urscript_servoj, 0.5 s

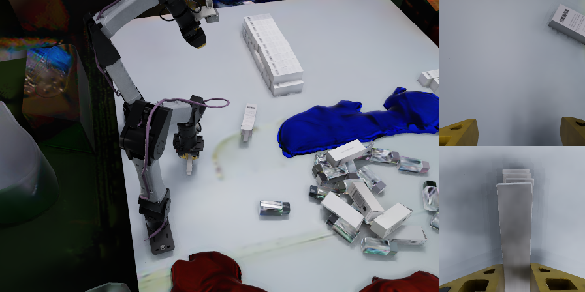R joints 53 93 52 -48 0 -18, 158 -4 36, 0 1 -100, 94 -34 0, 15. L joints 13 79 99 -85 5 11, 276 258 313, 44 0 -90, 1 -100 0, 50. Camera 38 -748 1086, 18 58 -80, 96 -29 0
servoj([0.9184, 1.6208, 0.9007, -0.8367, -0.0033, -0.3097]) # right
rq_move(214) # right
servoj([0.2216, 1.3742, 1.7263, -1.4791, 0.0959, 0.1927]) # left
rq_move(120) # left

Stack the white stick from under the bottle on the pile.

servoj([0.9223, 1.6582, 0.8979, -0.8096, 0.0010, -0.2809]) # right
rq_move(225) # right
rq_move(119) # left
